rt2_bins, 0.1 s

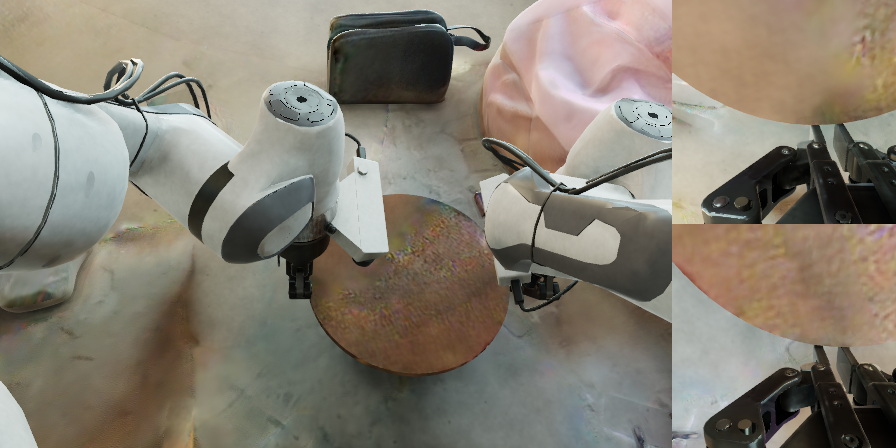R 377 -265 139, -1 4 -100, 99 13 0, 14. L 333 47 135, -5 0 -100, -99 -15 5, 15. Camera -14 -1 859, 53 1 -85, 11 -99 6

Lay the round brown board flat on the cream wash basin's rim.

0 128 127 126 128 128 127 214 128 127 126 128 127 128 213
